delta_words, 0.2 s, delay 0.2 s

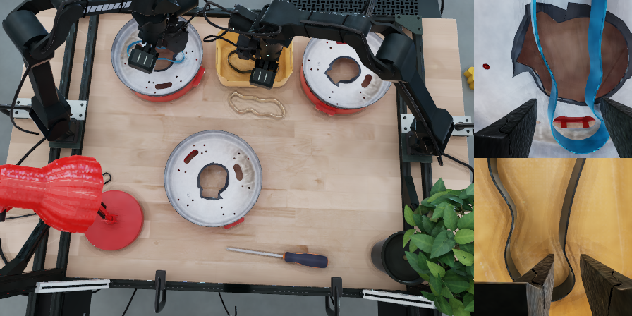R 98 991 493, 3 99 12, 26 -13 96, 20. L -216 940 508, -23 97 8, -29 1 -96, 48. Camera 1012, 1 98 22, 100 -1 0

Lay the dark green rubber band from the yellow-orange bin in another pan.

R up 1 away 1 tipaway 0 close 20 L right 17 up 50 near 5 cw 1 tipright 1 close 2
